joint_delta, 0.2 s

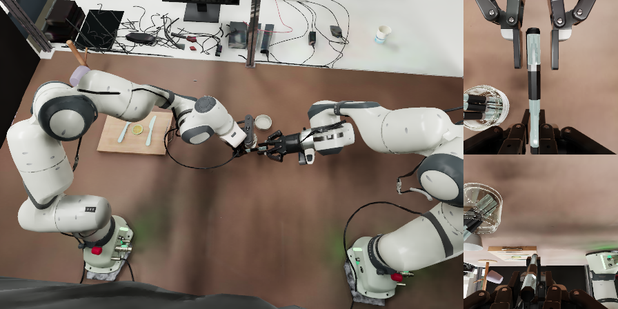R joints 20 12 18 -138 106 136 32, 362 -65 166, -2 88 -48, -100 -2 1, 33. L joints 5 32 -56 -126 29 161 21, 363 4 137, 2 -42 -91, -100 -2 -1, 12. Camera -146 23 1168, 43 3 -90, 8 -100 1

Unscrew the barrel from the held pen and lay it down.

R491506497497509478480499 L526510489479498532516488
